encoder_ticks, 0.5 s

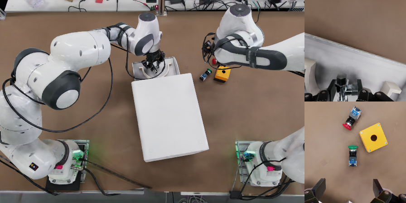R joints 48 3 -19 -127 -1 132 75, 465 -262 202, 0 0 -100, -70 -71 0, 84. L joints -36 36 -6 -92 -8 127 -66, 482 41 113, -12 -7 -99, 49 -87 0, 37. Camera -43 38 1056, 32 2 -95, 0 -100 -2
2595,2087,1833,601,2040,3546,2897,84,1634,2456,1975,997,1961,3489,1294,37

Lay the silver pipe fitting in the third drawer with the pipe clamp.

2595,2087,1833,601,2040,3546,2897,84,1635,2472,1977,1008,1961,3493,1289,0
